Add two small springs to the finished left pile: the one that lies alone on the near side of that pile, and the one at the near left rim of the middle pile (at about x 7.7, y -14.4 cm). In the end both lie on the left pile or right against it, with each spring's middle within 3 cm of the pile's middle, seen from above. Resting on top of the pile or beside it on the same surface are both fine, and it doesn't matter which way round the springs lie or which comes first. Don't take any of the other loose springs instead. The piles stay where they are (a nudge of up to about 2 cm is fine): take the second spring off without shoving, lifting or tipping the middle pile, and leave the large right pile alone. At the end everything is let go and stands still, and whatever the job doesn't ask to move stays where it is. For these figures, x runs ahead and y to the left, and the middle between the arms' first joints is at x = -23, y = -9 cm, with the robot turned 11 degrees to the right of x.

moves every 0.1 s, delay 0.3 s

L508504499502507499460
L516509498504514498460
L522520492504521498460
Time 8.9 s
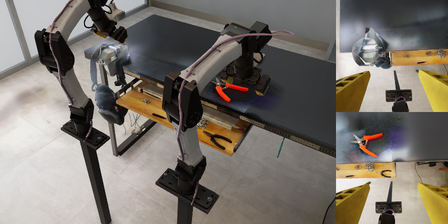C539 R563647462524590536582500443094 L444643545529588538581499442085

L526526486505525498466
L521518489505520498476
L521518489505520498492
L521520489505521498500
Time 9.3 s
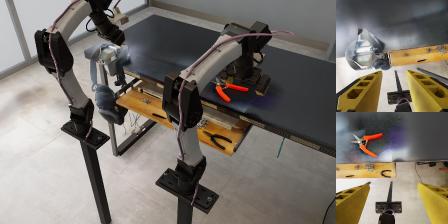C539 R563647462524590536582500443094 L448650543533588534572500430030

L518519489503518498500
L519522487503519498500
L521523487504521497500
L518519488503518498500
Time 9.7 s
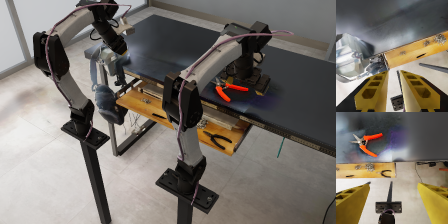C539 R563647462524590536582500443094 L453659538538588527556501417022

L518522487502519498500
L521523488503521497500
L517522488502518498500
L518524487502519498500
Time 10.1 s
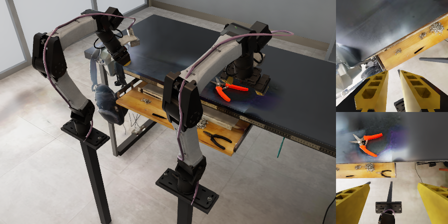C539 R563647462524590536582500443094 L457668534542588521541502409022

L520525488503521497500
L517522489502518497500
L517526488501519498500
L519529488501521498500
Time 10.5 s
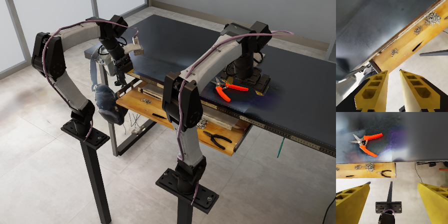C539 R563647462524590536582500443094 L461675531544589515526503403022

L517526489501518498500
L516530488500520499500
L517531489501521498500
L515526490501518498500
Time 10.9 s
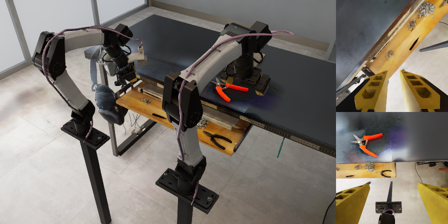C539 R563647462524590536582500443094 L465685527545589507508504400022

L513531490499516499500
L512529493500514499500
L512529494499513499500
L509528493498509500500
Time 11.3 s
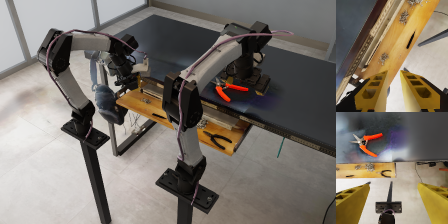C539 R563647462524590536582500443094 L468694525544590500491504400022

L508522493499505499500
L507519493499503498500
L505516494498502498500
L502513494497501499500
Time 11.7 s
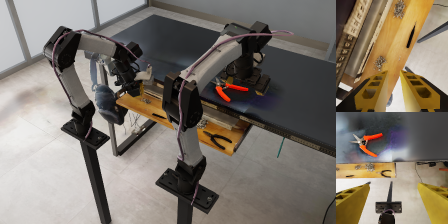C539 R563647462524590536582500443094 L470703524542591496483504402022

L500511493496501500500
L499510490496502501500
L498511489495502501500
L497512488495502502500
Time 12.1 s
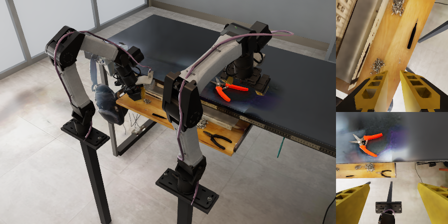C539 R563647462524590536582500443094 L471706524542590496481505402022

L496511488495501502500
L498508490495501501500
L498506491496501501500
L499505492496501500500
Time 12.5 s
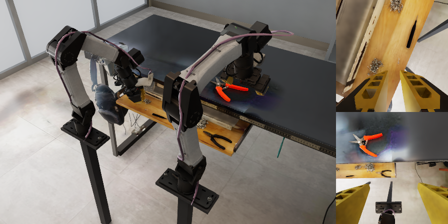C539 R563647462524590536582500443094 L470708522541591495481503402022

L499504493496501500500
L499504492496501500500
L498504492496501500500
L498504492496501500500
L499504492496501500500
L499504492496501500500
L498504492496501500500
L498504492496501500500
L498504492496501500500
L499504492496501500500
L499504492496501500500
L499504493497501500500
L499503494497501500500
L499503494497501500500
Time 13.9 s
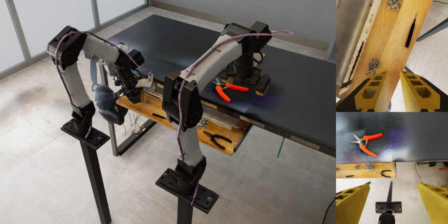C539 R563647462524590536582500443094 L470709522541591494480502402022

L499502494497501500500
L499502494497501500500
L499502494497501500500
L499502494497501500500
L499502494497501500500
L499502494
L499503495
L499502496
L499502497
L499501498
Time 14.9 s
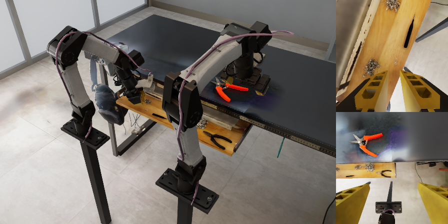C539 R563647462524590536582500443094 L470709521541591492480501402022

L499501498
L506505499501503499500
L512508500502506498500
L513509500502506497500
L512509501502505498500
L510508502502503498500
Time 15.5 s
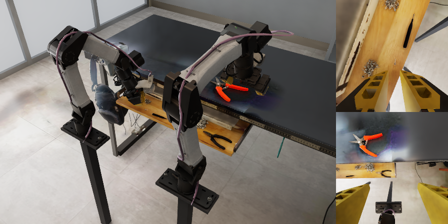C539 R563647462524590536582500443094 L471711520541591491478500402022

L509508501502503499500
L506508500501501499500
L503508499500500500500
L502506500
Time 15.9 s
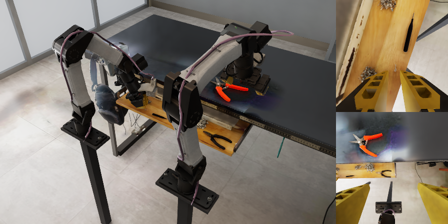C539 R563647462524590536582500443094 L474714520541591489474501404022

L501506499
L499505498499500501500
L499504498
L500502499
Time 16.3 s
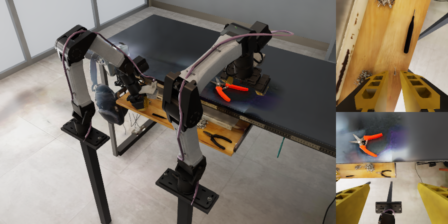C539 R563647462524590536582500443094 L474716520541591489473500404022

hold
hold
hold
L501501499500500500495
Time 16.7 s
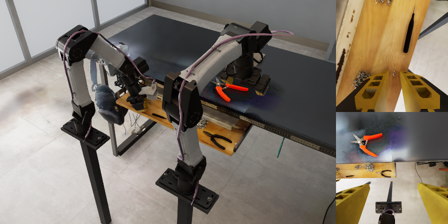C539 R563647462524590536582500443094 L473717519540591488473499404022

L501500500500500500495
L500501500500500500492
L500501500500499500492
L500501500500499500493
L500500500500499500495
L500501500500499500495
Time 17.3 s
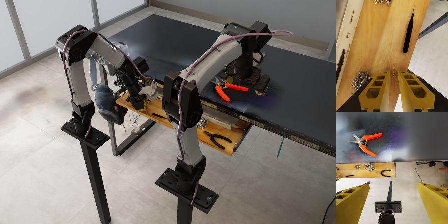C539 R563647462524590536582500443094 L474717519540591488472500404011

L500500500500499500495
hold
hold
hold
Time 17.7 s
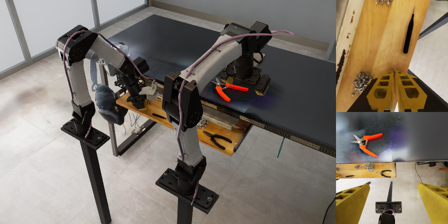C539 R563647462524590536582500443094 L474717519540591488472500404003

L500495501500497500506
L501490503499495500500
L503487507501490497500
L505484512504485494500
L506481515506480491500
L504481517507476489500
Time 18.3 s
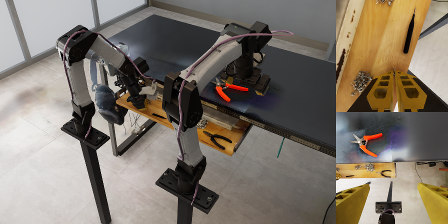C539 R563647462524590536582500443094 L474717519540591488475498403003

L503482519506473489500
L504482521507472488500
L504482523507472487500
L504481524507472487500
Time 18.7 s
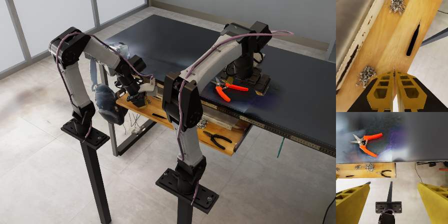C539 R563647462524590536582500443094 L474713521550587501497502400003

L505481525508472486500
L505480526508471486500
L504481527508471485500
L504481528509471485500
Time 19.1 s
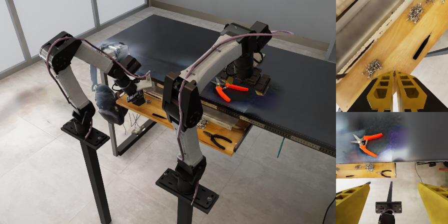C539 R563647462524590536582500443094 L474711524555582514519504402003

L504481529509471484500
L504480529509470484500
L503479531510470483500
L502479531510469482500
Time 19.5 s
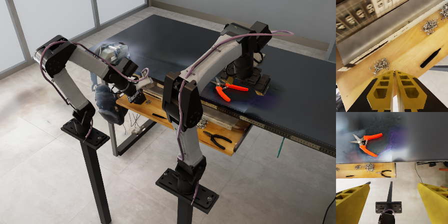C539 R563647462524590536582500443094 L474710527557576530542505409003

L503481529510471482500
L504483526510473483500
L504489524509480486500
L503493522508485489500
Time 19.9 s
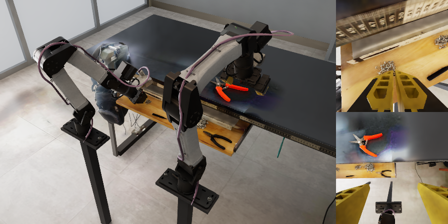C539 R563647462524590536582500443094 L474709531556568547562502422003

L502495520507490492500
L503495517506493494500
L503493515506495494500
L501494513505495496500
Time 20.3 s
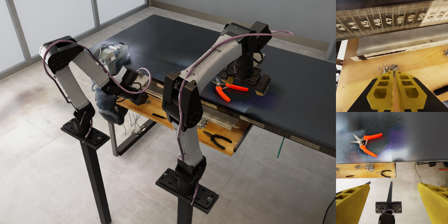C539 R563647462524590536582500443094 L474712534554564555571500430003

L498495511504495497500
L496496510504495498500
L495498510503495499500
L496497510503495499500
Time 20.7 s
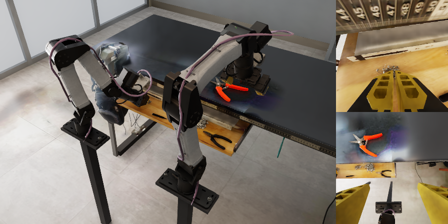C539 R563647462524590536582500443094 L475713534554563555571500430003

L497494511504495498500
L498492511504495498500
L499492511504495497500
L499492511504495498500
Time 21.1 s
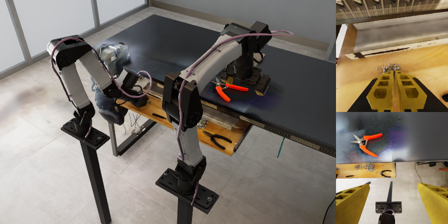C539 R563647462524590536582500443094 L474715534553564555572500430003

L498492511504495498500
L498491511504495498500
L499491511504495498500
L499491511504495497500
L498491511504495498500
L498491511504495498500
L499491511504495498500
L499491511504495498500
L498491511504495498500
L499491511504495498500
L498491511504495498500
L499491511504495498500
L498491511504495498500
L498491511504495498500
L499491511505496498500
L499491511505495498500
L499491511504495498500
L498491511504495498500
L499491510504496498500
L499491511504496498500
L499491511504496498514
L499491510504496498509
L499491510504496498500
L499491510504496498500
L499491510504496498500
L499491510504496498500
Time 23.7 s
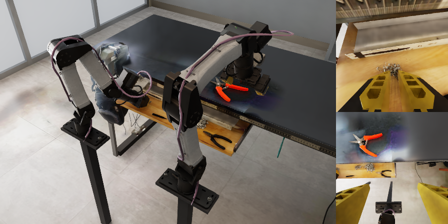C539 R563647462524590536582500443094 L474715534553564555572500431012

L499491510504496498500
L498492502503498500500
L496494493500500502500
L503491482500508502500
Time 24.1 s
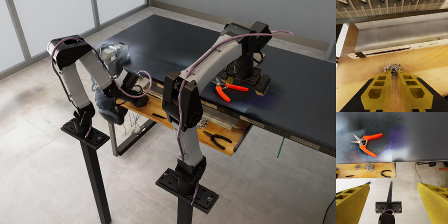C539 R563647462524590536582500443094 L474715535552564556573500432012

L508492473498514503500
L519493466499521502500
L526494463499526502500
L522497471499521502500
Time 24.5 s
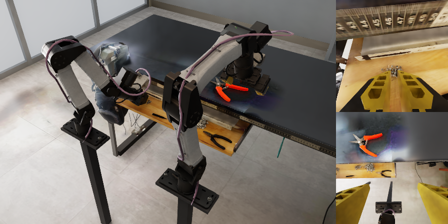C539 R563647462524590536582500443094 L474710534554561557572501431012

L527495472500523501500
L534491472501525499500
L541491468501529498500
L542495467500530499500
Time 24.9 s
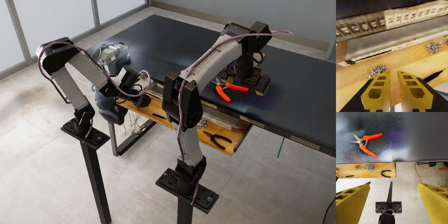C539 R563647462524590536582500443094 L479709525563563546558501418012

L532497474500523499500
L530498478501521498500
L528498480501520498500
L529499481501519498500
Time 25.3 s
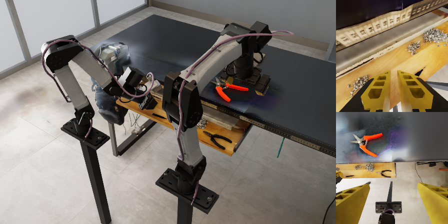C539 R563647462524590536582500443094 L489708518572563530537501407012

L525497483501516498500
L522497488501513497500
L519499492500510498500
L518500494500508498500
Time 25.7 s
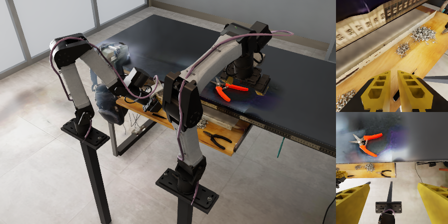C539 R563647462524590536582500443094 L495710514575563520524501403012

L515498494500507498500
L513499494500506499500
L513501493499506499500
L513504493499506500500
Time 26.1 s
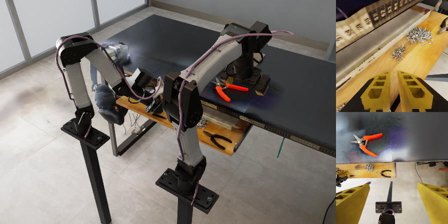C539 R563647462524590536582500443094 L498711513576563516520501402012

L512505492499506501500
L510502492499505500500
L509498492500505499500
L507498493500505499500
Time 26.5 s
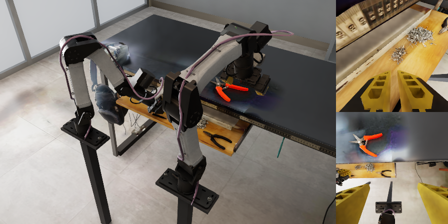C539 R563647462524590536582500443094 L500712513575565515519500402012

L507499493500505499500
L507499494500504499500
L507499494500504499500
L507499494500504499500
L507499494500504499500
L506499494500504499500
L506498495500504499500
L504498497500503499500
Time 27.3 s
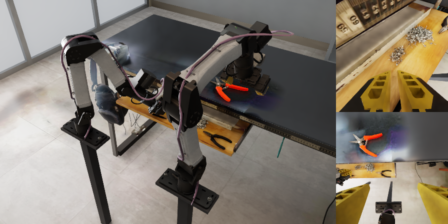C539 R563647462524590536582500443094 L500712513575565514518501402012

L503498497
L503499497
L503499497
L502499497
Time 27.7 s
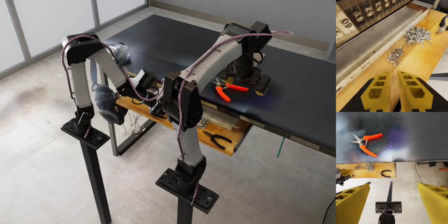C539 R563647462524590536582500443094 L501712512575564513516501401012

L503499498
L502499498
L502499498
L502499498
L502499498
L502499498
L502499498
L502499499
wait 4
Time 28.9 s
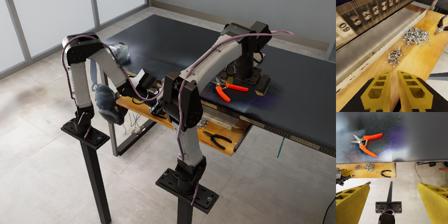C539 R563647462524590536582500443094 L502712512576564512515500401012

L504502501500500499500
L508503503501500498500
L510503504501500497500
L509503503
L507502502501500498500
L505503501
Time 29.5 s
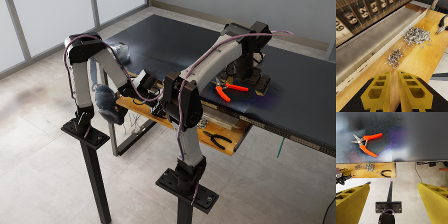C539 R563647462524590536582500443094 L503714512576564512515500401012

L504504500500500500500
L503505499499500501500
L502503499
hold
